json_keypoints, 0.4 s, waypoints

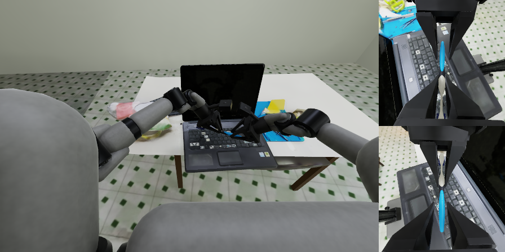R 468 -119 92, 24 70 -67, 95 -32 0, 26. L 488 -64 93, -22 -64 -74, -95 32 1, 13. Base. Camera 64 59 551, 70 0 -72, 0 -100 0
{"right": {"points": [439.4, -203.1, 172.8, 445.8, -111.4, 92.3, 489.6, -126.3, 92.1]}, "left": {"points": [515.0, 12.1, 181.6, 472.6, -59.1, 93.3, 504.1, -69.9, 93.1]}, "base": [0.0, 0.0, 0.000]}

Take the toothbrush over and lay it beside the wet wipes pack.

{"right": {"points": [436.4, -225.6, 191.8, 448.1, -133.9, 111.8, 491.6, -151.1, 112.1]}, "left": {"points": [511.8, 45.5, 182.9, 477.4, -28.3, 93.8, 502.7, -36.0, 94.3]}, "base": [0.0, 0.1, 0.000]}
